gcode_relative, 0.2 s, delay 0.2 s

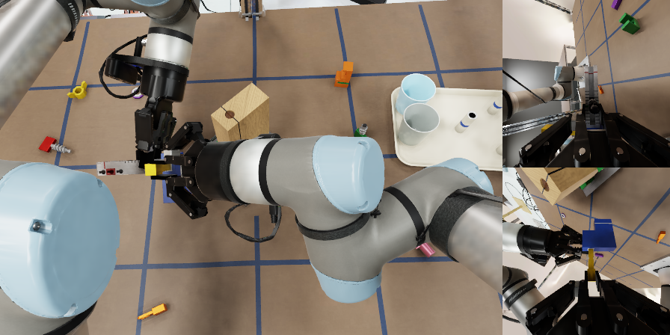R 402 131 305, 29 79 -54, -87 -1 -49, 18. L 453 176 221, -85 23 -47, 46 -9 -88, 27. Camera 170 -22 809, 41 3 -91, -2 -100 -4

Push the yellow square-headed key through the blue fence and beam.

T1 G91 G1 X0.8 Y-0.1 Z-1.8 A0.0 B0.0 C0.0 S0.1
T2 G91 G1 X0.0 Y0.0 Z0.0 A0.0 B0.0 C0.0 S0.1
